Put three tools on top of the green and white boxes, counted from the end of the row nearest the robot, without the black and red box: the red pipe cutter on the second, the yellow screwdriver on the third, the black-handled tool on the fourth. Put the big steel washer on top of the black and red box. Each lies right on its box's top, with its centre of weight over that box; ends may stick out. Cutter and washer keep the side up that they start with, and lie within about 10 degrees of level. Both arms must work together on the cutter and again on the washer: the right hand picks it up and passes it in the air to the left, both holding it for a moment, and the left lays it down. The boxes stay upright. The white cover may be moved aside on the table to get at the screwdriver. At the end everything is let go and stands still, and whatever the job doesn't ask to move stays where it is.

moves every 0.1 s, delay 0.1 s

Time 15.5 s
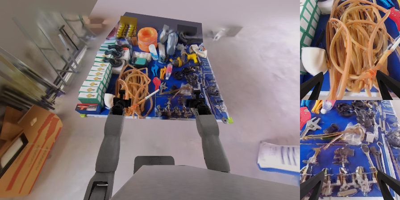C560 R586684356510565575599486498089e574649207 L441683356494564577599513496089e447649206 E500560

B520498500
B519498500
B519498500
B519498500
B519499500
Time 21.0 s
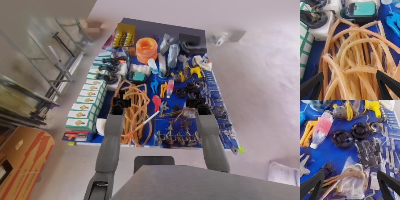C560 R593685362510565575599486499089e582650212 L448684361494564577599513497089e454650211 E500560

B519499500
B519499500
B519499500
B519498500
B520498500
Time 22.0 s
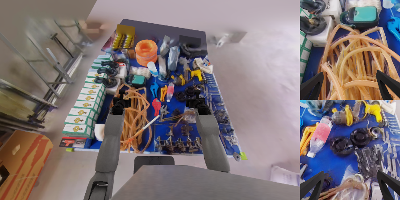C560 R591687356511565575599486498089e578651207 L446685357495564577599513496089e451651207 E500560

B519499500
B519498500
B519498500
B520498500
B515499500
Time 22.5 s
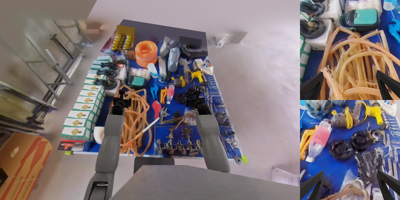C560 R587684357510565575599486499089e576649207 L442683357494564577599513497089e448649206 E500560

B510499500
B505499500
hold
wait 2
R509502488497498500500 L486505494494502500495
R518507475494496499500 L473510489489503501495
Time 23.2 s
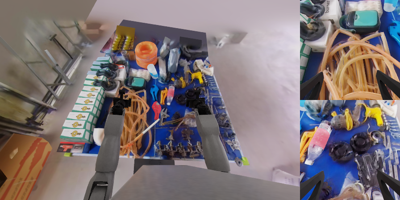C560 R593684358509565575599486499089e584648207 L449683357495565576599512496088e452648208 E500560

R532511460491495498500 L452514485483504503487
R542515450489494497500 L439516483480505503489
R544516446488493497500 L435519481477506503485
R542515447488493496500 L430521478478507503490e385443518
R526506468493496497500 L451512485483505503495e386438521
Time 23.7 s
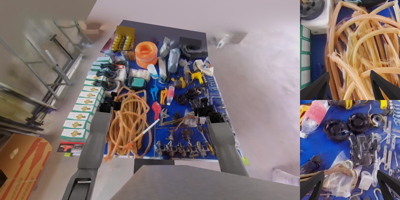C560 R608691338503576564598485512089e600644195 L430692350500583556598511484066e432643211 E500560

R525506468493496498500 L443519479478506503490e370421532
R527509460491494499500 L425527472471507503490e364404546
R537514448488492498494 L407538466468507505490e375403550
R547517444487493496494 L388547461466506506495e387404552
R545515446487493496500 L381555460469504507495e405414550
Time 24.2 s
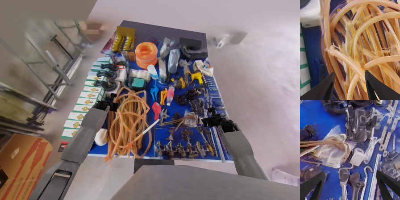C560 R619694323500584554597486521087e612633187 L428695354507589545596506473051e408631224 E500560

R540514447488493497500 L377561459472502507500e424425546
R539514447488493498500 L381560464478499507500e443440539
R539515446488492498500e540460482 L389554470484497507500e461455532
R541515447488492497500e539459486 L412532482491496506500e475468522
R542513447488492497500 L446508496497497505500e486481513
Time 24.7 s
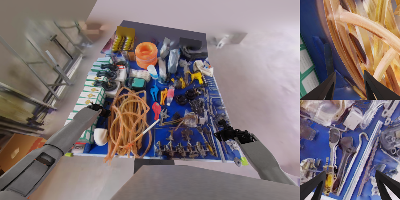C560 R640703295498594533592489537083e633615175 L401718342504598518594502466047e389614237 E500560

R542513448488493497495 L482493506
R540513447488493498495 L504493508
R539513448488492498500 L508499503
R540513447488492497500 L504501499
R541515451489493497500 L503500499e497494503
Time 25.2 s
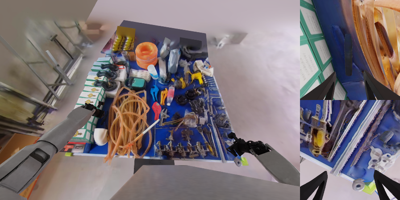C560 R658710269497599514586495550078e646599171 L391718343500598518595506468047e385610240 E500560

R539518455490494498500 Le495492504
R537522464493496498500e502498503 L498498501
R535524471495498499500e497506504 L494493506
R527525480 L496495503
R521523487
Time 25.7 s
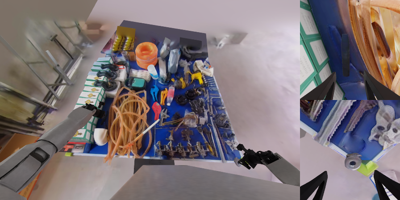C560 R677721250500600500582499557078e650594172 L392718343501598518595505468047e385609241 E500560

R512511497 L502502497
R504502502 L502501498e497495503
R498499503 Le497495503
R498499503 L498497502
R499499501 L497497503
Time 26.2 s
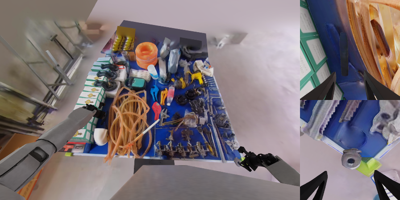C560 R681726247500600500582500557078e649597174 L392719342501599517595504468047e384608241 E500560

L501499500
L502500499
hold
hold
hold
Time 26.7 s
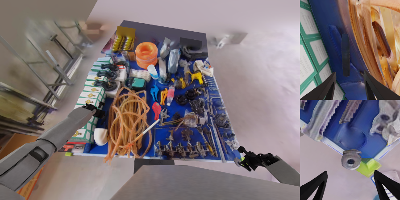C560 R681726247500600500582500557078e649598174 L392719343501598517594505468047e384608242 E500560

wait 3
R503507498500504500500 L496513501499500499500
R505515495500509500500 L491527502497499499500
R506523496500511500500 L488536505497498501500
R503529496500510500500 L497539508498499499500
R501528500501506500500 L504536508
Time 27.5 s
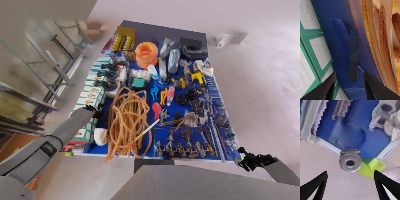C560 R683732245500600500587500549078e646603176 L386729343500599514595505469047e390611247 E500560

R501525504 L507531510
R502519505 L506524507
R503514506 L505519506
R502507504500500499460 L505511503499500500460
R502501504500500499460 L503503502499500500460
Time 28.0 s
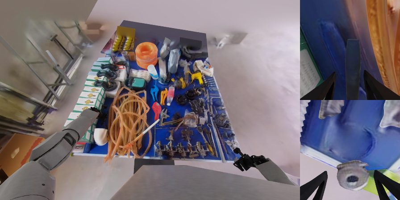C560 R683743245499600500589501545071e641611181 L387743346501599514595503469039e403618257 E500560

R502498502500500499460 L503500501500500499469
R502498501501500499460 L502499500500500499477
R502499501501500499460 L502499500500500500477
R501499500500500500460 L502499500500500500477
hold
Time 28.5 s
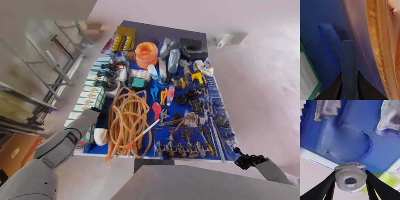C560 R683744246500600501589500546049e640612182 L388743346501599514595503469024e405618258 E500560

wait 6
R500485500 L500486497
R500471500 L500472495
R497453498503500502490 L496452492
R497441496506500503490 L488441489
R486435502508500507490e510459458 L485431491500506501490
R475429508510500510490e504463457 L486427493500512501490e450452478
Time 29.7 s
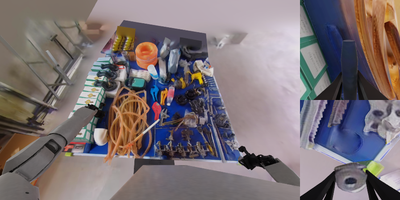C560 R683729248498600507589499545049e644603174 L389726344502599514595502468023e390610248 E500560

R462439528510500516490e499481473 L483425499500520501490e454445489
R454450545511501520490e495499491 L480422504500526501490e458441496
R454474553509501519490 L471437512501530501490e470451505
R458491553507501518490 L466453518502530501490e482463511
R460490557508502518490 L462474520502528501490
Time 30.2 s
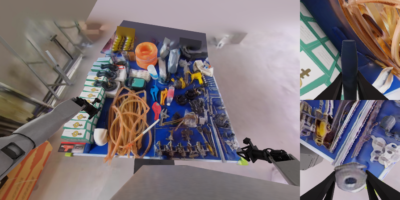C560 R665708265471593521588517545049e644600169 L384700344508599511576500435023e374592245 E500560

R464486561509502517490 L465491517501525501490
R466486560508502517490 L471499515500525500490
R479490540505501511490 L488501509499515499490
R478491538505502511490 L488499512500514500490
R484493525504501508490 L493497509501511499490
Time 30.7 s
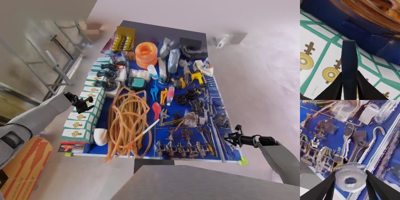C560 R651704288450581531582533546049e642610182 L368697349510599507547501412023e374588252 E500560

R478493534505501510490 L483498511500515500490
R481492527504500508490 L491499506500510499490
R477491537505501511490 L482499511500514501490
R482491528504501509490 L493498508500511499490
R474490538504502511490 L484498511500514501490
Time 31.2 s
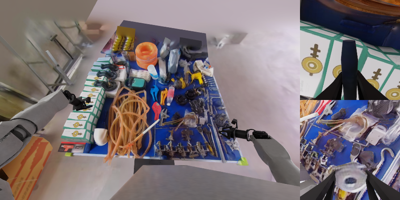C560 R641702302438569537576544547049e637618191 L362697352513599504523501403023e378589259 E500560

R461487546505502515490 L483499513500521499490
R451487551505502516490 L481511511500517500490
R445485550504502515490 L493522510500508500490
R442486541501502513490 L503525506500503500490
R440487535499501511490 L508523502
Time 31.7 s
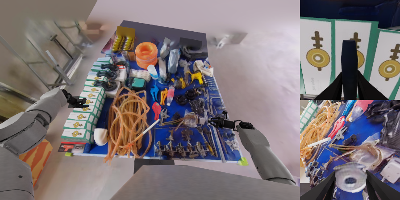C560 R621697322425551543567557548049e628627204 L352702356513599501500501400023e389594271 E500560

R437489527497501508490 L508511503
R434489522495501506490 L503502503
R431488514494501505490 L499497501500501499523e504500504
R430490509493500503490 L499498501500501500524
R429491503491500502490 L500498501500500500520
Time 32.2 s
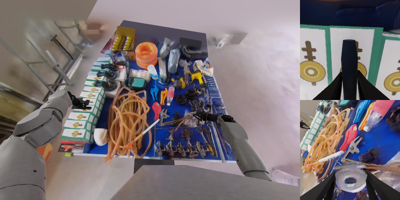C560 R591694333422547540562568541049e614635210 L355707356514599501498501400034e398598277 E500560

R430492501490500500490 L501499501
R430490500491500500490
R430490500491500500490
R429490500490500501490e495501509
R429490501490499501490e524492518
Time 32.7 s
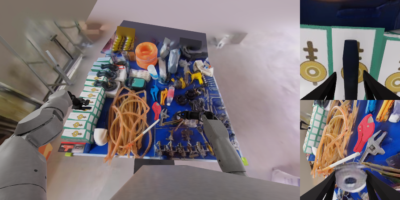C560 R561693333423554533563572528049e599641209 L355707357514599501498501400045e398598277 E500560

R433489499489499499490e539486529
R439491503488500495490e528489535
R427489502487499496490e509494539
R416487500487499498490e489500539
R413485500488499500490e472504536
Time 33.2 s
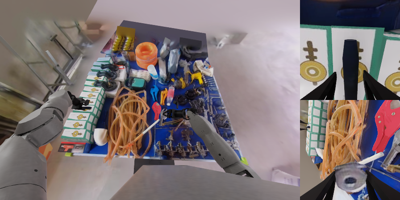C560 R529692332424561522565575513049e604639220 L355707357514599501498501400045e398598277 E500560

R418484503489499500490e460507532
R424484505491499501490
R429486504491500501490
R430489501490500500490
R426489498489499501490e456498529
